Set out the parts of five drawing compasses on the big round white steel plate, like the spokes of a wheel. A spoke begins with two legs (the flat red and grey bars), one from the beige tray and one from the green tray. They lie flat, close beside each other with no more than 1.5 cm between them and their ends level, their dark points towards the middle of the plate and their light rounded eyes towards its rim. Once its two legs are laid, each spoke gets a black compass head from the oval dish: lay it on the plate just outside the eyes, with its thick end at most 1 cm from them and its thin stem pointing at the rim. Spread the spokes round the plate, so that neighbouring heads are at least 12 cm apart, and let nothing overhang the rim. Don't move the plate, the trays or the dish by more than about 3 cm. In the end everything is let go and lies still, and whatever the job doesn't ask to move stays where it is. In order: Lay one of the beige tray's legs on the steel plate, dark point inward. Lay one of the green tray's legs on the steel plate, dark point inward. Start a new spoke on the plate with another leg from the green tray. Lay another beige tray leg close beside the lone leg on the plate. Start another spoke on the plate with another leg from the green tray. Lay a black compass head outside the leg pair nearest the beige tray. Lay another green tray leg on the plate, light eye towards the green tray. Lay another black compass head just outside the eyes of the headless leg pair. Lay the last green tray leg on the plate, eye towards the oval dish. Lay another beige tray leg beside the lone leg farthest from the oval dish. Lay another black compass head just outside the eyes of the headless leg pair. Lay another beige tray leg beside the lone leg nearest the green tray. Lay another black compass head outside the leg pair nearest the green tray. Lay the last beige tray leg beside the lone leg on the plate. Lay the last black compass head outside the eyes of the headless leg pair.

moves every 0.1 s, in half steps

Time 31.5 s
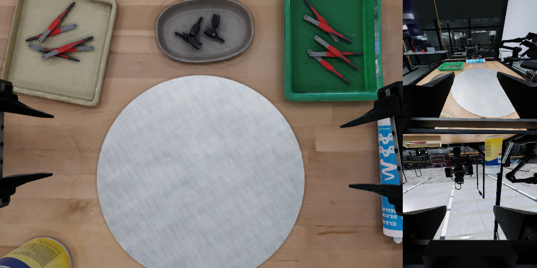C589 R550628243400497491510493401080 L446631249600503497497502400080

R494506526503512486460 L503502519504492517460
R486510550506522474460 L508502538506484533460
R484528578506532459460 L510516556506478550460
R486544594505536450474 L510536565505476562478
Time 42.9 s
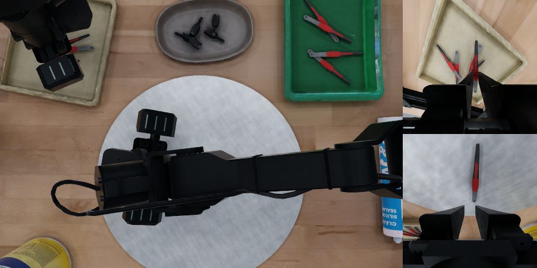C589 R472668242455589507484500401020 L436663292492600498539501408009

R624478561500494496500 L560500410497520497493
R631486566500492496500 L576500388498528495493
R635490566500492496500 L584500372500536496493
R636494564502492494500 L586504373500536494493
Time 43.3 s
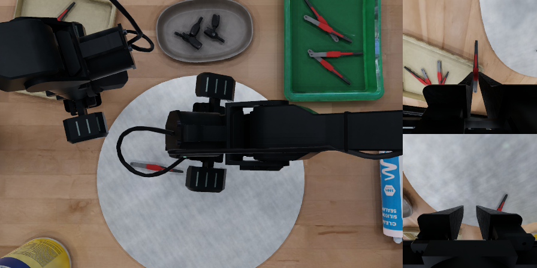C589 R498664255458591505489500401021 L451663270495600499519500402009

R636494564502492494500 L586508373500538494493
R637496567500492494500 L587510371500538494493
R635492566500490494500 L585518375500536494493
R637494567500492494500 L582524378500534494493
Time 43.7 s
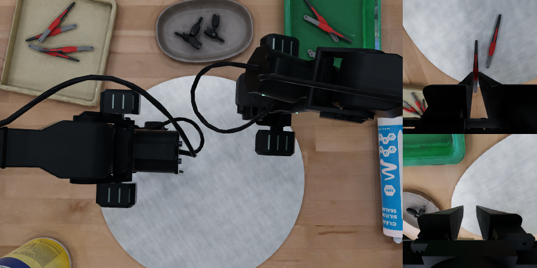C589 R525662269461592502494500400021 L468667244499600500493500400009

R638496565500492494500 L564524405502522496493
R637498562502492494500 L548522429501514498493
R636500564502492494500 L526514467500506500493
R634502563502492494500 L507506488
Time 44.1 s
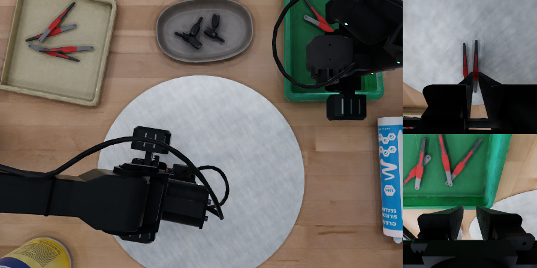C589 R549661280464593501499500400021 L476670232500600500484500401009

R607502550500494496500
R583504536
R541502517
R513500505
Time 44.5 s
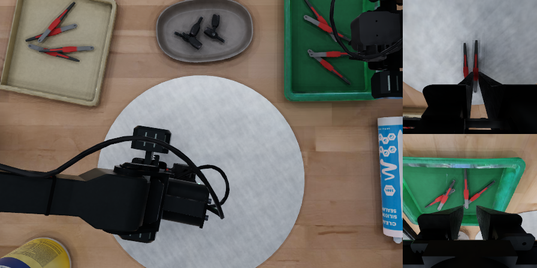C589 R566661288465594499502500400021 L476671232500600500484500401009

hold
hold
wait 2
R497530507 L498508504
R492560514 L495518502
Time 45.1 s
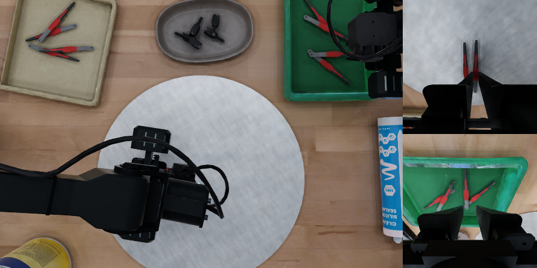C589 R565665289465594499502499400021 L476672233500600500484500401009

R495566511 L497518501
R496552509 L499514502
R498536504 L500506500500502500514
R500524500 L498502499500502500509
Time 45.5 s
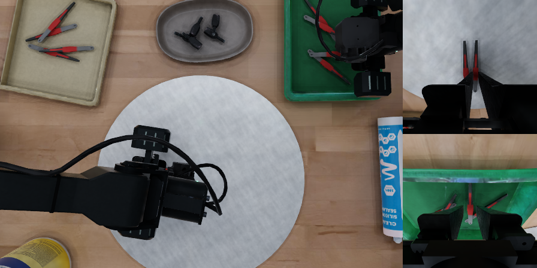C589 R565674290465593499501499400021 L475674233500600500484500401014

R501512498500500500479 L496482500500498500506
R500504500500500500479 L496462505
R500500500500500500489 L473460539498486499515
R500500500500500500492 L447472571497474501515
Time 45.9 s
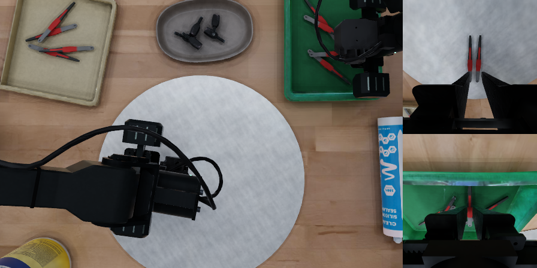C589 R565675290464593499502499400009 L472668238500600500490500401026

R500478500500500500492 L430488599498462504509
R500454500500500500492 L422496606498456504500
R500432500 L418500611498450504500
R503426497 L416500611497448503500
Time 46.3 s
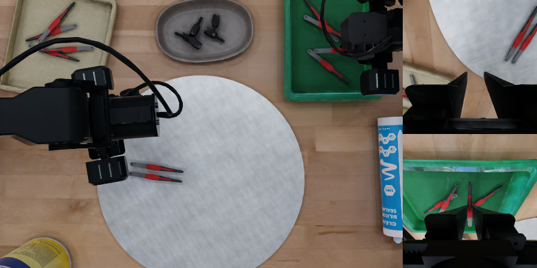C589 R565665290465593499502499400009 L456666259497600499522499402031

R500452500 L416498611498448504500
R501484498 L418498611498446506500
L419496609498448504500
L417496609498448504500
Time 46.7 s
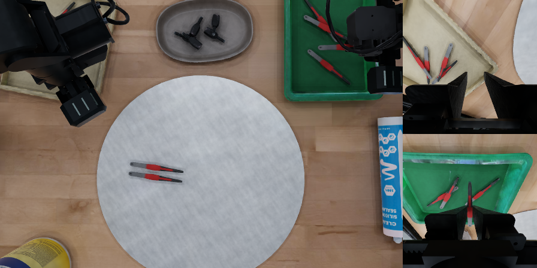C589 R565661290464593499502499400009 L440666281496600496556499417031

L418496607500454504500
L421496604500460504500
L439496581500472504500
L454496561499480502500
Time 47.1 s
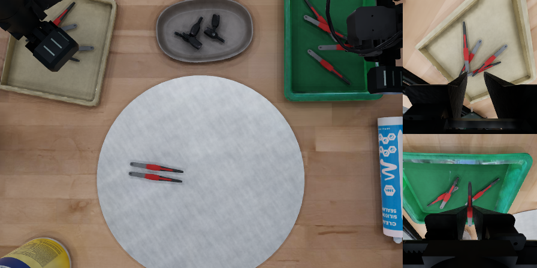C589 R565661290464593499502499400009 L426665299494600494575500434031

L477498530500492500500
L494498510
hold
hold
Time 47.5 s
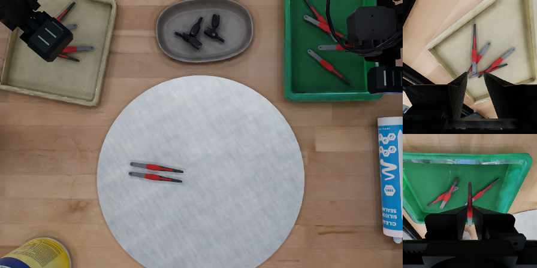C589 R565661290464593499502499400009 L425665301495600494576500435031

hold
hold
R480500481501494498492 L517502522500500500487
R461496463501490498492 L533504541500500500487
R431492435503480497492 L539518548502500501492
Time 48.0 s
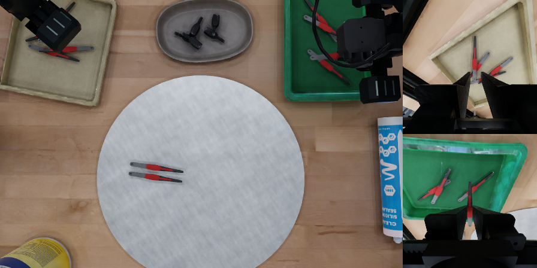C589 R559661285466594498508500400009 L429666306495600494576500435019

R412490419503474497492 L536532545
R402494406502466494492 L522538526
R400498405502462494492 L509534510
R397502402502458494492 L500526500
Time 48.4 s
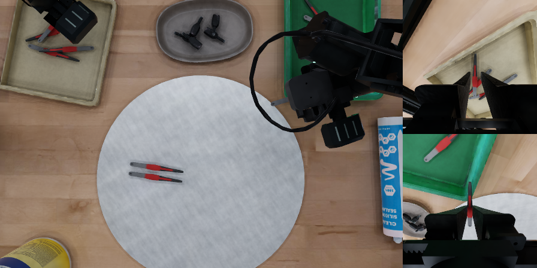C589 R541660266471595492532502405009 L432672310494600494576501435019

R397504402502456496492 L500518500
R399506403502456496492 L500508500500500500482
R399508403501456498492 L498502499500500500482
R400508401501454498492 L498500499500500500492
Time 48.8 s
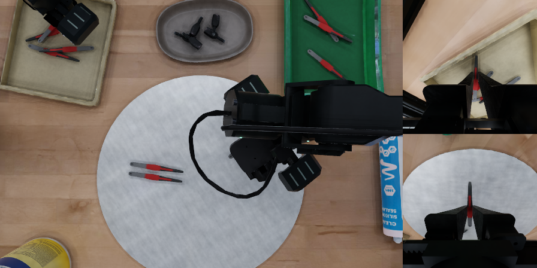C589 R520662247477596485559501419009 L432674310494600494576501435009

R400508401500454500492 L498502499500500500493
R401514404500458500492 L500486500500500500493
R401520404497460501492 L498470499
R403528409497462501492 L500458500
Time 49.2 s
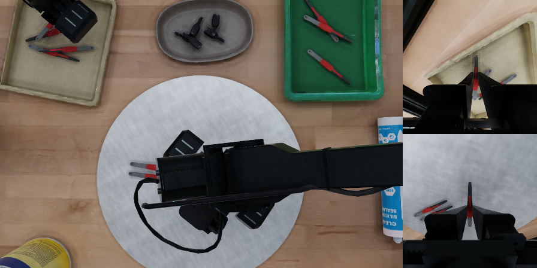C589 R501666228483596477580500440009 L432670311495600495576501435009

R407530410497466501492 L498454499
R429526430499476502492 L500470500
R448522448499484502492 L500488500
R474512474500492500492
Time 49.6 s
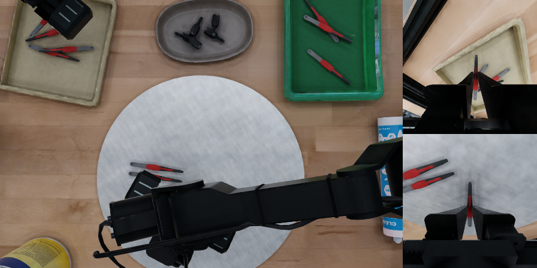C589 R488672215486596474588500453009 L432665310494600494576501435009

R490506492
hold
hold
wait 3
R499508502
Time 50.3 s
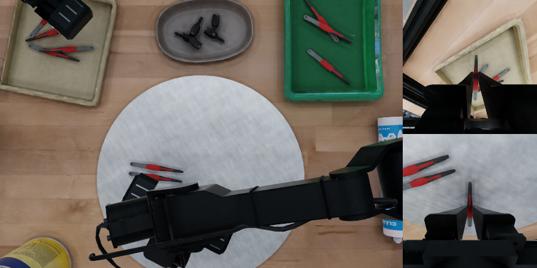C589 R488672214487596474589500454009 L432665310494600494576501435009

R499514502
R500516500
R500512500
R500506500497500501514
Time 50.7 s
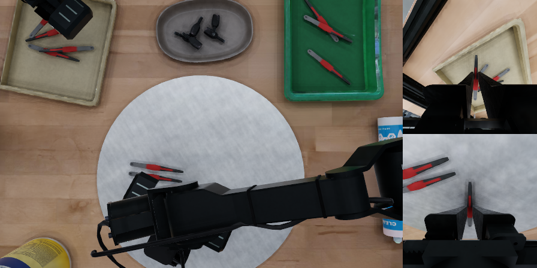C589 R487675215487596474589500453009 L432665310494600494576501435009

R502504501498500499508
R500502500500500500506
hold
hold
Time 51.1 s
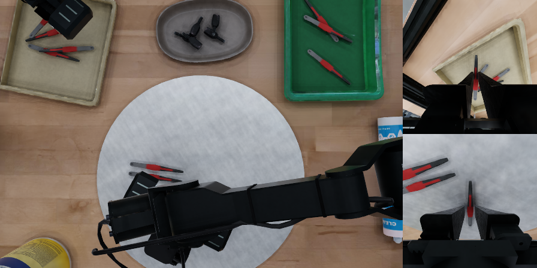C589 R487675215486595473588500453017 L432665310494600494576501435009

hold
R504478502500502500500
R507460505499504497500
R536454538499520491510 L514500476
R562460571499538487510 L530500452501498498493
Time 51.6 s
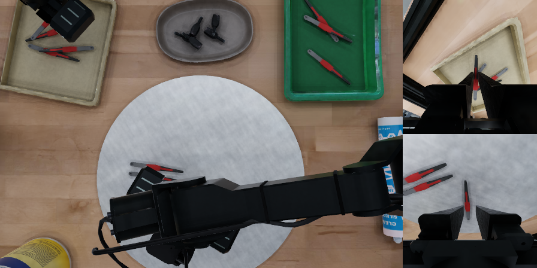C589 R490669217487596474586498450020 L433665309494600495576501435009

R585478593501554481506 L554498416499496497493
R592486602502562479500 L567498393499492497493
R597490606502570479500 L577496380499492497493
R597492606502574479500 L576498378501490498493
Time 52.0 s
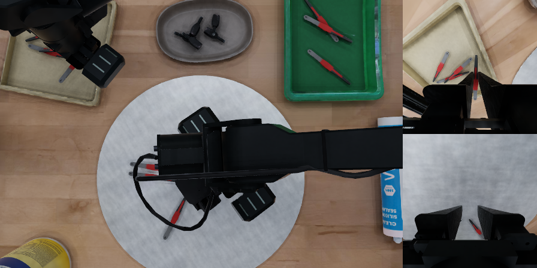C589 R510664240491598482551489415026 L447665287495600495579501439009

R599496607504578480500 L578498378502490496493
R599496607503580482500 L578498378502490496493
R599494607505580483500 L578500378499490497493
R597494606506580485500 L578500378499490497493
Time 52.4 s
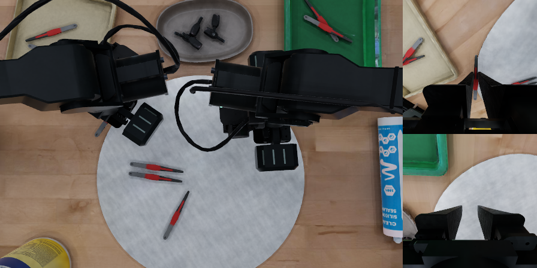C589 R529662261495599490497490401026 L463664263497600497583500444009

R599496607507576488500 L576500378501490498493
R599498607509574489500 L576500378501490498493
R596500604508566490500 L576504378501490498493
R591502600507560492500 L577508380501490498493
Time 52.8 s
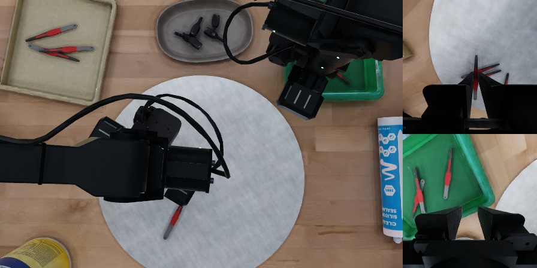C589 R548661282500600497450497414026 L478665238499600498586500449009

R572504577506542496500 L574514383501490498493
R554502559505528498500 L572522387501492498493
R525500528503512499500 L557522409501494498493
R509500510 L542516433
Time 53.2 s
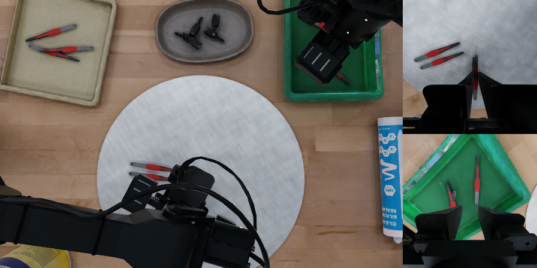C589 R557662292501600500435501424026 L491669218501600499589499453009

L522510468
L506502490
hold
hold
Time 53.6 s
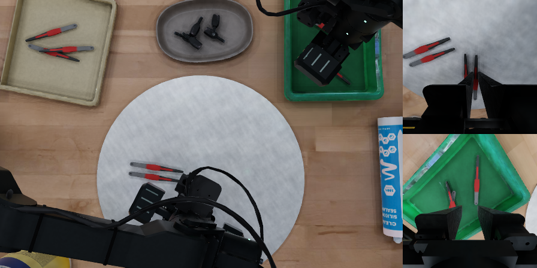C589 R557662292501600500436501424026 L493670215500600500589499454009

hold
hold
R507508477 L500510500500498500493
R518518456 L499520502
R514544460 L497520501
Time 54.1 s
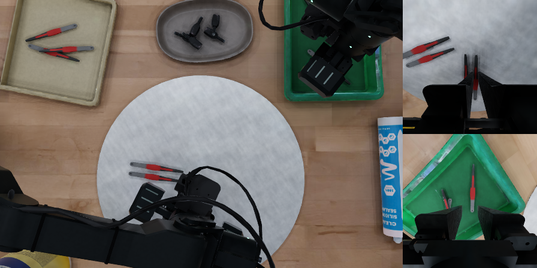C589 R559663288501600500436501423026 L493672215501600500589499455009

R509562478 L500516500
R503554493 L500508500500500500514
R501538498 L499504502500500500509
R497522501 L500478506500496500506
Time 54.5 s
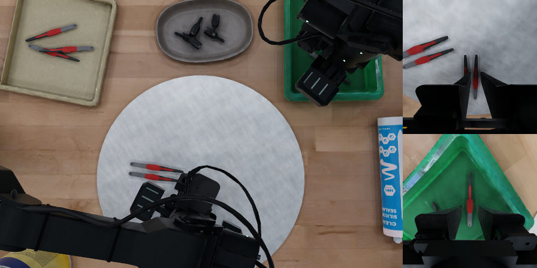C589 R560674285501600500436501423026 L493673216501600500589499455018

R498518499 L500456511500492500500
R500508500500500500474 L510458560500472494511
R500504500500500500474 L518474609502452490511
R501502498500500500486 L526490642501432487507
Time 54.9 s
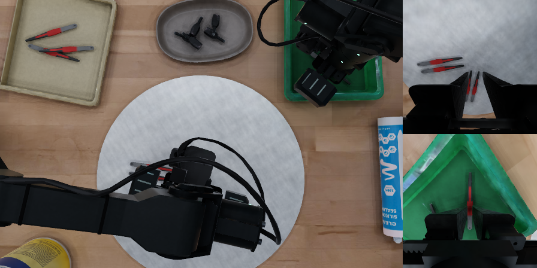C589 R560675285501600500436501423008 L495667230505600501597495477027

R500500500500500500493 L528492649498424484500
R500476500500500500493 L529494652496418479500
R500454500500500500493 L527494656494414478500
R500434500 L528494654490414477500
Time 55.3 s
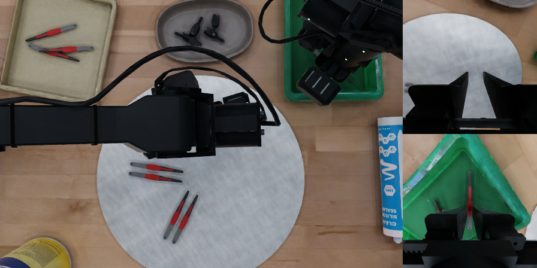C589 R560669285501600500436501423008 L501665260517598506592482534027

R501424498 L526492653488416476500
R500450500 L526492649486426477500
R500484500 L525490644486432477500
L520494614490452483500
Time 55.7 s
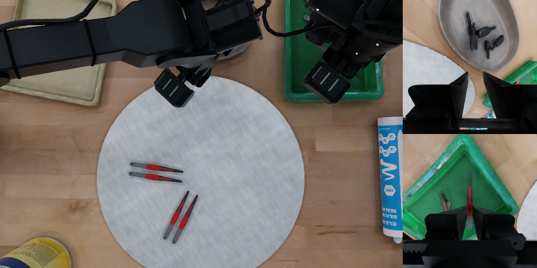C589 R560661285501600500436501423008 L506664289528596510560475576027

L515496584493468491500
L510496539497486497500
L504498512
hold
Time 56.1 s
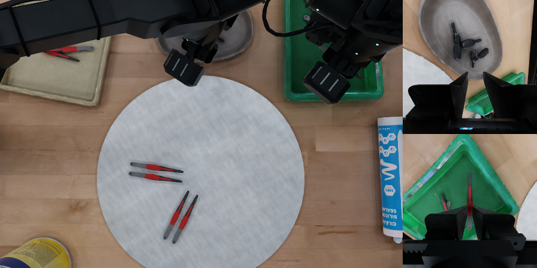C589 R560661285501600500436501423008 L508664297529595511552475582027

hold
hold
hold
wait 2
R487500479500482500493 L495500513509526504500
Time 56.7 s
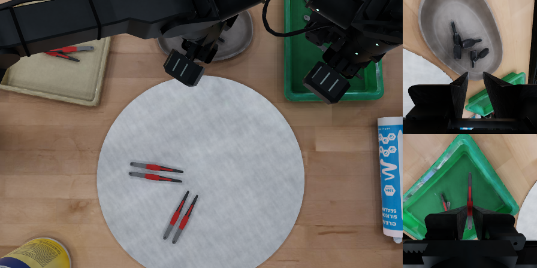C589 R560661284501600500437501422008 L508664297529595511553474580027

R473500461500466500493 L489502526519552508500
R453500431500432500492 L484504539531582513500
R439502412501408498492 L483504543539598516500
R434502406501392498492 L489512539538600518500
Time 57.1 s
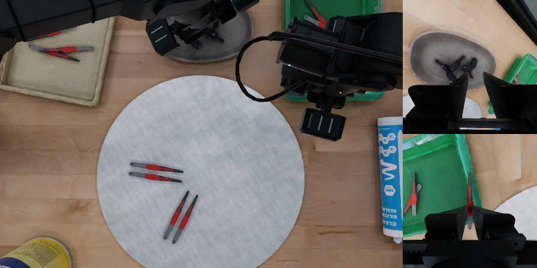C589 R550662270501600500482500402009 L506665304529595512589469532027

R437504410503388499492 L491520537534592516500
R442504414502386501492 L500530522520554510500
R441506416502384501492 L508534507509522504500
R444506421502384501492 L509530499
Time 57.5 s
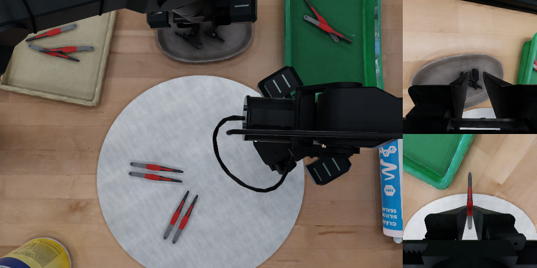C589 R540663255501600500550500413009 L505669308528595513596472497027

R444506419503386499492 L505522498
R445506417503386499492 L504508502500500500473
R445508417503384499492 L502504501500500500473
R443510416504384502492 L499502502500500500485
